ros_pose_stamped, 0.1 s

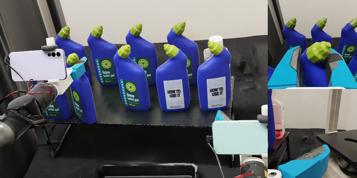R 508 -304 236, 99 -13 0, -13 -99 -3, 141. L 649 179 344, 98 -8 -17, -8 -100 -1, 51. Camera -268 -199 883, 80 19 -57, 12 -98 -16
right_pose: {position: {x: 0.5084, y: -0.3040, z: 0.2356}, orientation: {x: 0.706, y: -0.057, z: 0.705, w: 0.035}}
right_gripper: {position: 0.1411}
left_pose: {position: {x: 0.6494, y: 0.1790, z: 0.3435}, orientation: {x: 0.764, y: -0.037, z: 0.644, w: 0.021}}
left_gripper: {position: 0.0507}

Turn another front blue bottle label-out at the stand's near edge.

right_pose: {position: {x: 0.5084, y: -0.3040, z: 0.2357}, orientation: {x: 0.706, y: -0.057, z: 0.705, w: 0.035}}
right_gripper: {position: 0.1412}
left_pose: {position: {x: 0.6277, y: 0.1965, z: 0.3757}, orientation: {x: 0.740, y: 0.094, z: 0.663, w: -0.067}}
left_gripper: {position: 0.0109}
